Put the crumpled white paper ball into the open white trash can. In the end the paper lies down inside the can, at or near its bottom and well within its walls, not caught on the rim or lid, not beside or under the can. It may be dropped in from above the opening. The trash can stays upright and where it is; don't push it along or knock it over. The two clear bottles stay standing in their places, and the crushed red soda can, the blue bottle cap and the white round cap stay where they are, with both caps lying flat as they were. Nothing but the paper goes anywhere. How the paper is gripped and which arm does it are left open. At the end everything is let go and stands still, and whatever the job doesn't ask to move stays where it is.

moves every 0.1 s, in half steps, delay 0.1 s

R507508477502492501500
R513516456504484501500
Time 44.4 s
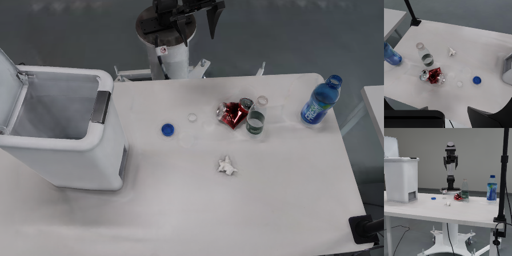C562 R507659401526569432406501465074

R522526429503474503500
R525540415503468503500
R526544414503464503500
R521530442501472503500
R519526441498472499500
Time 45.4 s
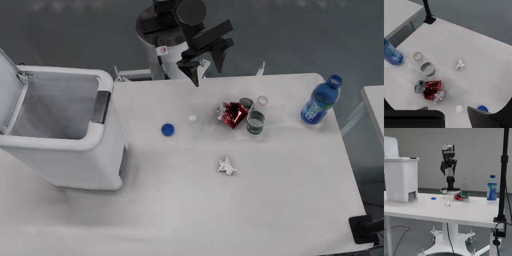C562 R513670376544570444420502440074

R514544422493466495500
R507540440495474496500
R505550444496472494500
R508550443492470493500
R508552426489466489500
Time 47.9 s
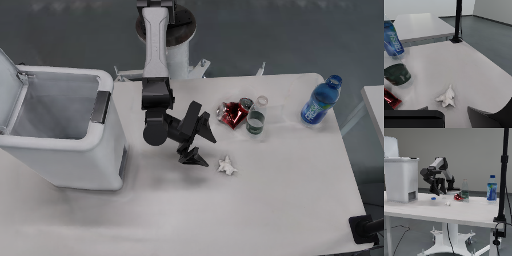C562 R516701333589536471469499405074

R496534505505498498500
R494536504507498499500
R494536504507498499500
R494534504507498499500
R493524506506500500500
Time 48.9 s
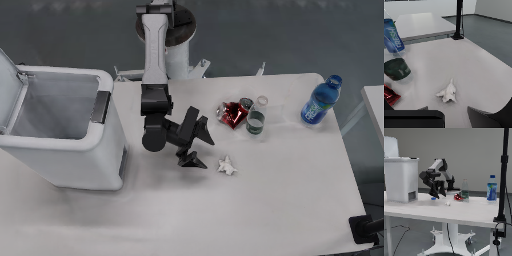C562 R515706334589536472470502405074

R502494501
R502494501
R502494501
R502494501
R503494499
R503494499
R502494501
R500494500
R500494500
R500494500
R500494500
R500494500
R500494500
R501494498
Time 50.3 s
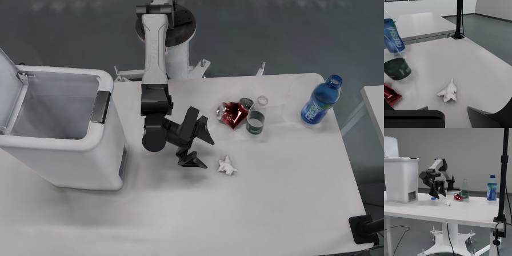C562 R515707334589536473470503405074

R501492498
R499494497
R499494497
hold
hold
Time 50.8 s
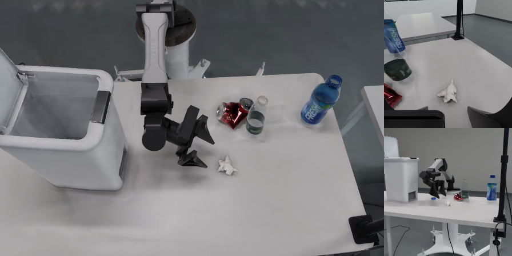C562 R515705334589536473470502405074

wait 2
R517510494
R534516490
R556530484
R577544481
R561548483
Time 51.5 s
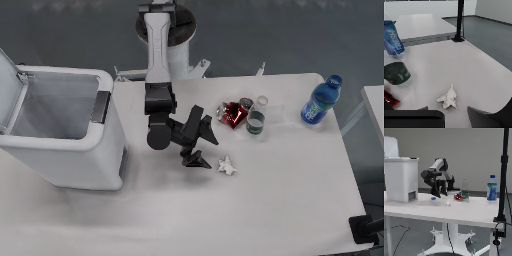C562 R521704333590535473471499404074

R543564485506504502500
R523576481510506502500
R506582481510508502500
R500582485510506502500
R499572491507504503500
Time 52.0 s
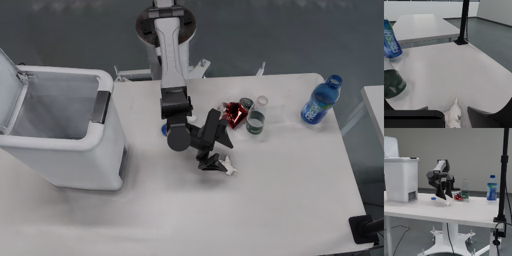C562 R529708331590534473472499404074

R499564493507504503500
R498556495507504503495
R498554495507504503495
R497554497508504501495
R497554497508504501495
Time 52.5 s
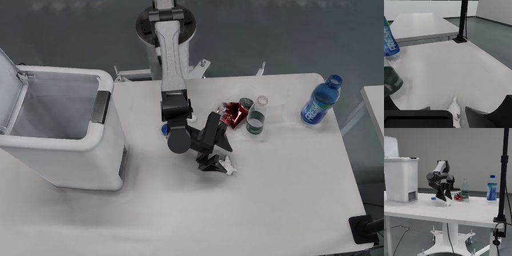C562 R529709331590534472471498404069

R498556499508502501495
R497558501510502502495
R497554503510502502495
R497536501507502503495
R501508498502502501495
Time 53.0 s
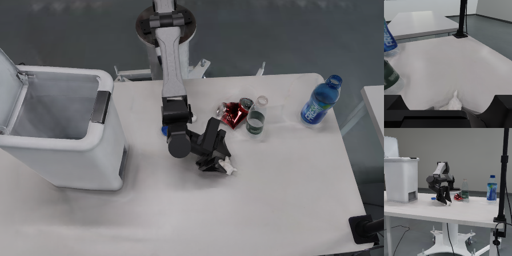C562 R528717331589536473471502404058

R501494498500502500495
R498494499500500500495
R500494500500500500495
R500494500498500499495
R500482500498500499509
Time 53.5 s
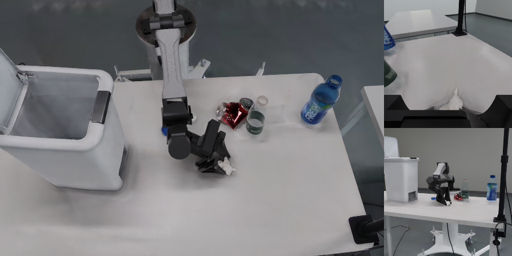C562 R528717331589536472470502405051

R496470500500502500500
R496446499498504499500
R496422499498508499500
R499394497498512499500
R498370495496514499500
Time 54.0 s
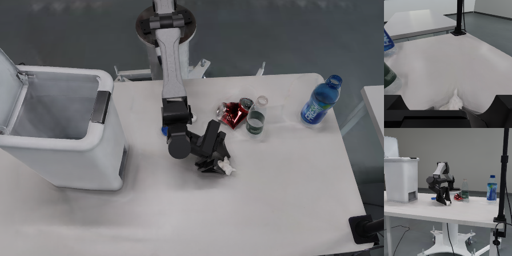C562 R528714330588537470467504406051

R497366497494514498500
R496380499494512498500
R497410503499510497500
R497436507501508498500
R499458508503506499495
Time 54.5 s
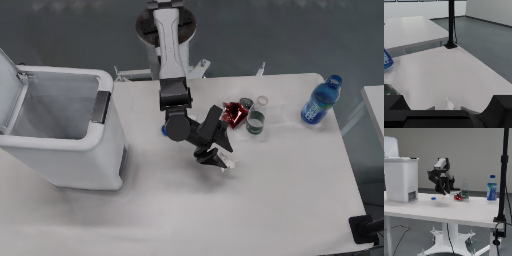C562 R527698328586535463460501408048

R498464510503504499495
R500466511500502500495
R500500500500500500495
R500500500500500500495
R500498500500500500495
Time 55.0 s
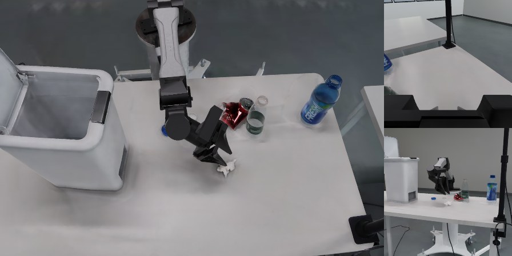C562 R527698328585536462458502409035

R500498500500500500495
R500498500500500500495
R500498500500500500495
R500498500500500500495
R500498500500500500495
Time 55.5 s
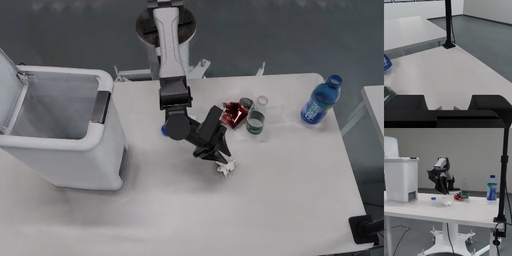C562 R527698328585536462458502409020

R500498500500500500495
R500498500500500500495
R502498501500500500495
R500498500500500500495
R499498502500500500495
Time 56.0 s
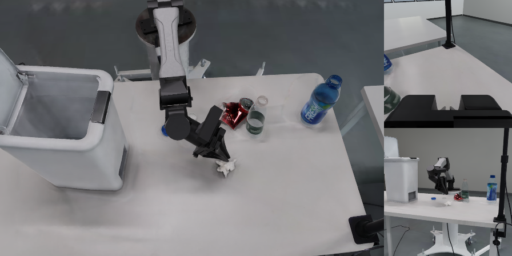C562 R527698328585536462458502409003

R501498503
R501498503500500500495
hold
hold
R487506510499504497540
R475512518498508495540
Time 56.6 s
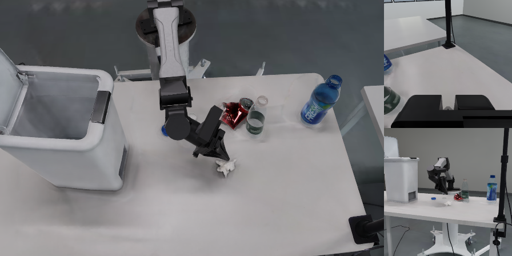C562 R527698328585536462458502409009

R462520526495512491540
R455500516487514490540
R451474500478516491526
R456456487471514491514
R465450484471512493500
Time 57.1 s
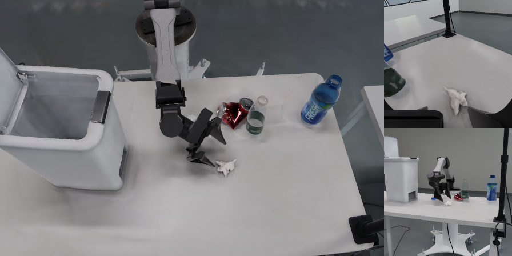C562 R521711337583536458452510413075

R475454488474508494500
R480462490480506496500
R481466493483506495500
R479470494484506496500
R477472497486506497500
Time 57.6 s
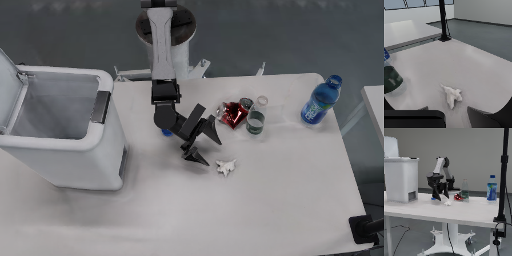C562 R518711337583531453449506414074

R476472495486506497500
R481468494486506498500
R484464491486504498500
R488460491487502499500
R488460491487502499500
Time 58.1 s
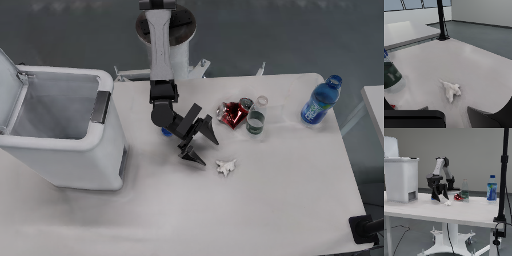C562 R517712338582529451447505415074

R490460492489502500500
R490462492489502500500
R490466492490502498500
R493480495494502500500
R496498500
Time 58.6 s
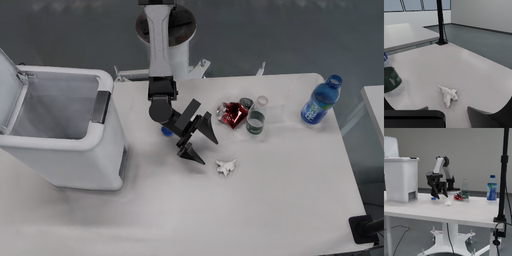C562 R515706336582526448446500416074

R500510504
R502514505
R503510503
R503510503
R503510503
R503510503
R503508503
R503510503
R503508503
R501508503
R500508504
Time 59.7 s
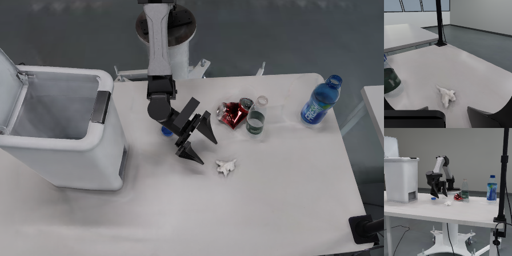C562 R515706336581526448446501416074

R501506503
R501506503
R499506502
R500504500
R500504500
R500504500
R511504494
R525504486
R541508473
R556514462
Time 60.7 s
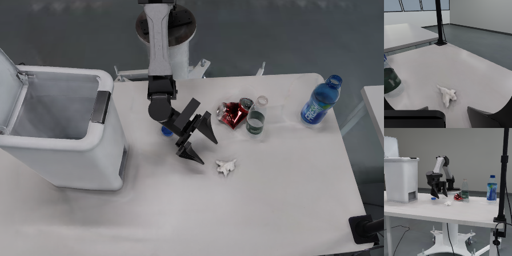C562 R517707336581527448446502416074

R545512468
R537518472
R526518474
R522518468
R517516474
